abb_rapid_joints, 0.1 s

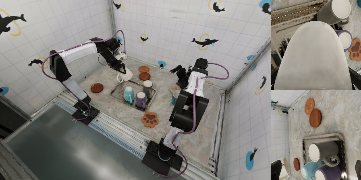R joints 2 92 81 -42 -41 32, 399 -179 244, 44 67 -60, -6 -65 -76, 96. L joints -18 80 79 -66 20 -3, 283 162 232, 27 -43 -86, -34 -88 34, 73. Camera -249 -264 783, 58 34 -74, 51 -86 0
T_ROB_R: MoveAbsJ [2.5,91.7,80.7,-41.7,-41.1,31.7], vmax, fine, tool0;
T_ROB_R: g_MoveTo 95.8;
T_ROB_L: MoveAbsJ [-17.5,80.1,79.4,-65.8,19.7,-2.9], vmax, fine, tool0;
T_ROB_L: g_MoveTo 73.5;

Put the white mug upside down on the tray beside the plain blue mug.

T_ROB_R: MoveAbsJ [4.4,100.1,90.8,-59.8,-26.2,20.2], vmax, fine, tool0;
T_ROB_R: g_MoveTo 95.5;
T_ROB_L: MoveAbsJ [-20.9,83.9,85.2,-79.5,7.9,11.5], vmax, fine, tool0;
T_ROB_L: g_MoveTo 56.8;
